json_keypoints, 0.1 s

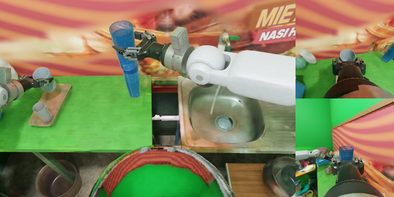R 564 132 451, 55 82 -15, 83 -55 0, 71. L 649 531 177, 80 -15 -58, -19 -98 0, 72. Camera -7 -1 936, 57 7 -82, 3 -100 -6
{"right": {"points": [497.9, 33.5, 469.6, 525.8, 157.4, 451.3, 601.4, 107.1, 451.3]}, "left": {"points": [552.7, 549.4, 246.6, 640.1, 485.7, 177.2, 657.5, 576.1, 177.1]}}

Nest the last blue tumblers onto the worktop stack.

{"right": {"points": [506.4, 36.0, 484.2, 541.3, 155.5, 466.3, 603.9, 113.5, 466.9]}, "left": {"points": [556.4, 553.8, 238.8, 646.4, 499.3, 170.0, 659.8, 572.7, 169.8]}}
